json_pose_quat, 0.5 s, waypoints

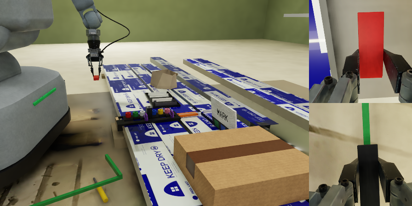R -3 -398 82, 22 13 -97, 50 -87 0, 22. L 68 554 142, 4 -20 -98, -98 -20 0, 28. Camera 379 -722 448, 1 94 -34, 100 -1 0
{"right": {"position": [-0.003, -0.398, 0.082], "rotation": [0.034, -0.958, -0.256, -0.126], "gripper": 0.022}, "left": {"position": [0.068, 0.554, 0.142], "rotation": [0.067, 0.769, -0.630, 0.078], "gripper": 0.028}}

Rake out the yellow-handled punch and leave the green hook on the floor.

{"right": {"position": [0.000, -0.452, 0.068], "rotation": [0.034, -0.958, -0.256, -0.127], "gripper": 0.000}, "left": {"rotation": [0.067, 0.769, -0.631, 0.078], "gripper": 0.015}}
